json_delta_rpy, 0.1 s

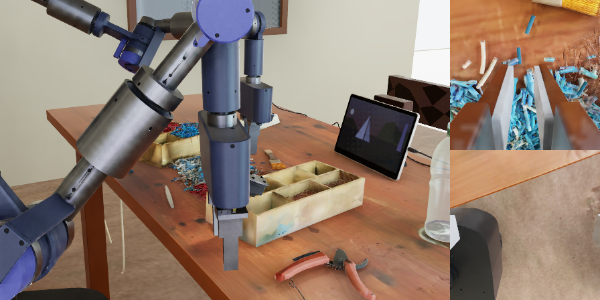R 425 -480 111, 3 1 -100, -2 -100 -1, 90. L 598 141 44, 0 0 -100, 16 -99 0, 13. Camera 312 -1129 452, 16 94 -30, 99 -17 1

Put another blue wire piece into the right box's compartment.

{"left": {"position": {"x": 1.4, "y": 0.5, "z": -1.8}, "rotation": {"roll": 0.0, "pitch": 0.0, "yaw": 0.2}, "grip": 0.17}}
